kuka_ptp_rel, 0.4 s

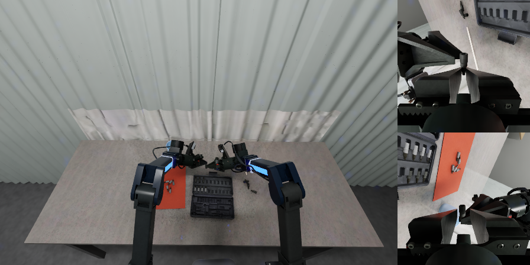R joints 14 127 81 -6 -53 20, 451 -6 184, 16 87 -47, -29 50 82, 21. L joints -11 130 89 -13 52 -18, 473 15 184, 17 -85 -51, 27 53 -80, 6. Camera -56 67 1016, 67 -2 -74, -3 -100 0

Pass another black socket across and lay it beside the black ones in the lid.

R: PTP_REL {A1 -12.61, A2 -1.94, A3 5.89, A4 -24.33, A5 -6.02, A6 -19.72}
R: GRIP(21.8)
L: PTP_REL {A1 -9.35, A2 8.99, A3 17.19, A4 -22.59, A5 -32.35, A6 -0.56}
L: GRIP(0.0)
